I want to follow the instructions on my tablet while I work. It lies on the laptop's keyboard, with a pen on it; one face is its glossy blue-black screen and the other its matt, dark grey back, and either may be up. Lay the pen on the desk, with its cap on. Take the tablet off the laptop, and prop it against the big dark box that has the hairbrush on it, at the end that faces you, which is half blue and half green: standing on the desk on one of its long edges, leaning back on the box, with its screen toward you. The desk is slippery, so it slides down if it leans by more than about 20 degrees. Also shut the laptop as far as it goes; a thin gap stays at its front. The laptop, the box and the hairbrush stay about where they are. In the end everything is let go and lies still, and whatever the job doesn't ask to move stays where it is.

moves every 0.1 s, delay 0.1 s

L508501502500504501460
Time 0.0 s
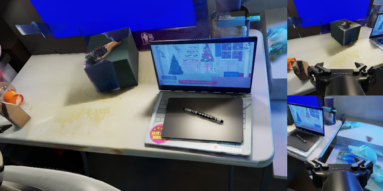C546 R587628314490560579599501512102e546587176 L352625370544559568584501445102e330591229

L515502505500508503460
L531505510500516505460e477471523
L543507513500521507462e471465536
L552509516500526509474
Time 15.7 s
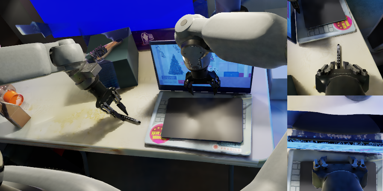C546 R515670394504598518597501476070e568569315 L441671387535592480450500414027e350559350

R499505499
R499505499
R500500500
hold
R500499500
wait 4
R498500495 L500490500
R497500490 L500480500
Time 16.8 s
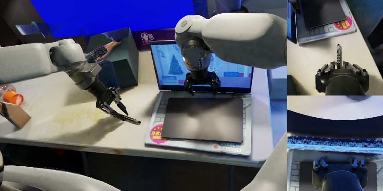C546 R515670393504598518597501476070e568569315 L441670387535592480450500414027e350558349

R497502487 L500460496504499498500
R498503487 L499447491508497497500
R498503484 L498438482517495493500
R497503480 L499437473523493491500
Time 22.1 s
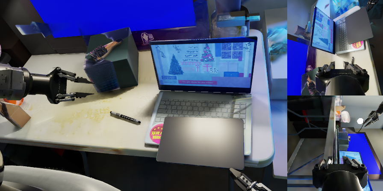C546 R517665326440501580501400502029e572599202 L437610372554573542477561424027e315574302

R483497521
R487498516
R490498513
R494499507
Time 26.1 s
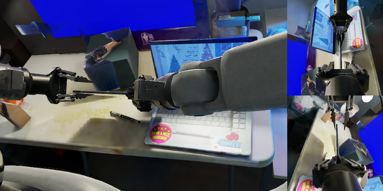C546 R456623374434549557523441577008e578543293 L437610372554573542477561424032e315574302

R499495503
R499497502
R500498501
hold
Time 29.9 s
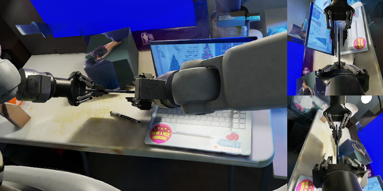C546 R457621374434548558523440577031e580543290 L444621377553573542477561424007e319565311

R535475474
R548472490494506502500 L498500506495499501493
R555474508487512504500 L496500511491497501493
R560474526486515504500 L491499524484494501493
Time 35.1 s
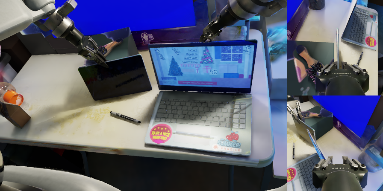C546 R519619410456573552576500565031e576532287 L432636422544589488499487401016e361543352

R489506459 L500494507e509494502
R489506462e506494475 L500495506e509493502
R488508460e506494475 L499490504
R489511458 L499485503
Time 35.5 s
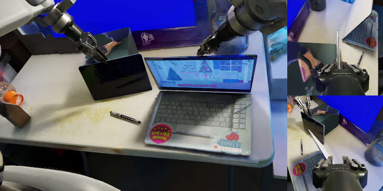C546 R515620396455573551576501565031e580532277 L432633425543589488499487401016e364541353

R489515457 L500480499
R489517459 L500479497
R489519463 L501473481
R490520466e504502484 L500469466
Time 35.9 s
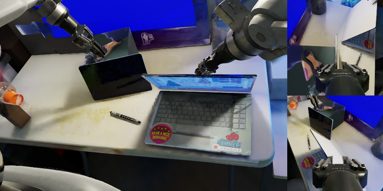C546 R511625382456573551576501565031e583533267 L432625424544589488499487401016e363537350

R490523466e504502486 L501474452
R491527465 L502485444e470478465
R491530466 L502494453e480482472
R491531469 L502496466
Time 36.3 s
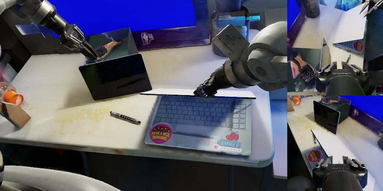C546 R508633370456573551576500565031e585536262 L432614407544589489500487401016e353530339

R492532472 L500500484
R492532475 L501501494
R493536478 L500502499e508488497
R494540478 L500502499e509486497
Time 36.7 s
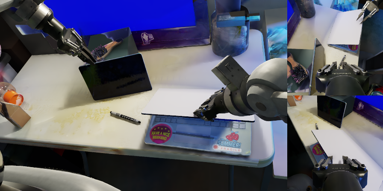C546 R505645362455573552576500565031e587541261 L433614401544589488499487401016e350527335

R496540480 L498501500
R496538483
R497533488
R499529490e502515512 Le509488497
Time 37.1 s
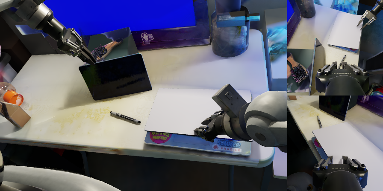C546 R503659356455573551576501565031e588546266 L432614401543589488499487401016e352524335

R501522494e502513508 Le511486497
R500516497
R500509499
R501504499
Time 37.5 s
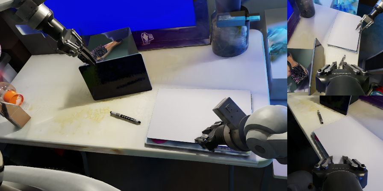C546 R503666354455573551576501566031e589549270 L432614401543589487499487401016e354522334

R502503498
R502503498
R502503498
R502503498
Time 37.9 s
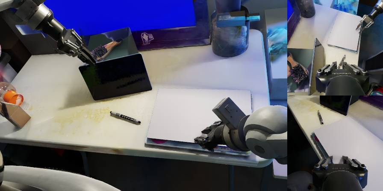C546 R503666355455573551575501566031e589549270 L432614401543589488499487401016e354522334

R502503498
R502503498
R502493498500501499540 L501500500500500500540
R502483498500501499540 L500500500500500500540
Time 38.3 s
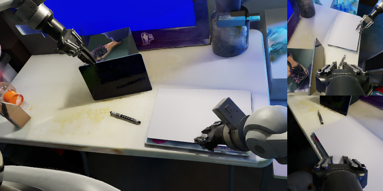C546 R503666354455574551576501565036e589549269 L432614401543589488499487401021e354521334

R508463499500500501540 L500500500500500500540
R517448500501499501540 L500500500500500500540
R532446503502500501528 L500500500500500500540e507492498
R539450501502501501516e505536424 L500500500500500500532e508491498
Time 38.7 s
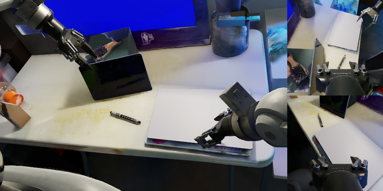C546 R509653352455575549575502566090e590549253 L432614401544589488499487401076e355521334

R534463504503502501500e502534446 L499501500501500501517
R521471506503501501500 L500501500500500500506
R510485503
R503493504
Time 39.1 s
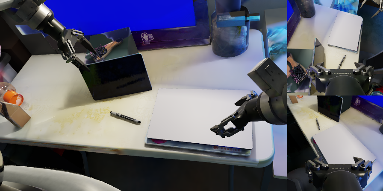C546 R520640352456574550576501565100e590557234 L432614401543589488499487401100e356519333

R499498501
hold
hold
hold
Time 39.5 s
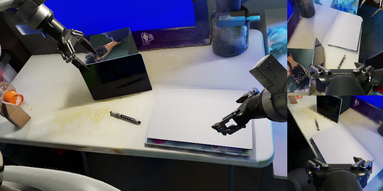C546 R521639352456574550576501565100e590557234 L432614401543589488499487401100e356519333

hold
hold
hold
hold
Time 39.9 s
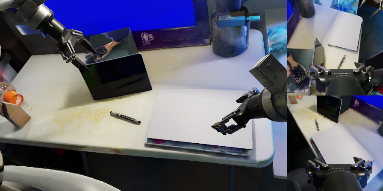C546 R521639352456574550576501565100e590557234 L432614401543589488499487401100e357519333

hold
hold
hold
hold
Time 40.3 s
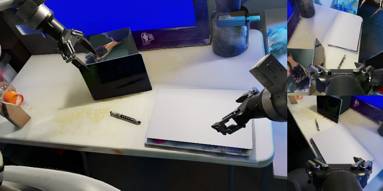C546 R521639352456574550576501565100e590557234 L432614401543589488499487401100e357519333

hold
hold
hold
hold
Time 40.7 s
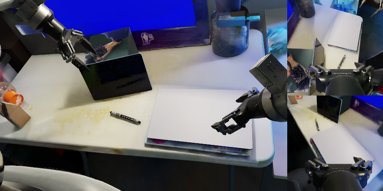C546 R521639352456574550576501565100e590557234 L432614401543589488499487401100e357519333

done
